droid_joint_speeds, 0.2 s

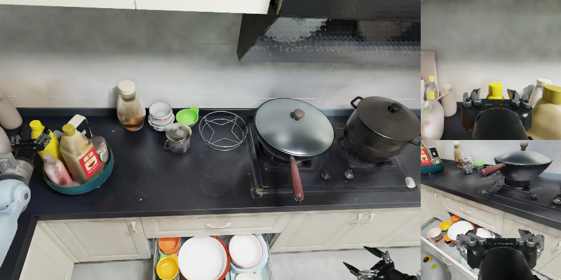R joints -141 33 138 90 47 -34 -81, 295 -577 110, 72 38 -59, 47 -88 0, 104. L joints 75 37 -41 -82 -127 -1 -6, 716 511 295, 99 9 -9, 9 -100 0, 70. Camera 1 2 1070, 64 -10 -76, -6 -100 7

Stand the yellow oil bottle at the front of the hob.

[0.00, 0.00, 0.00, 0.00, 0.00, 0.00, 0.00, 0.00, 0.00, 0.00, 0.00, 0.01, 0.00, 0.00, 0.01, 0.71]
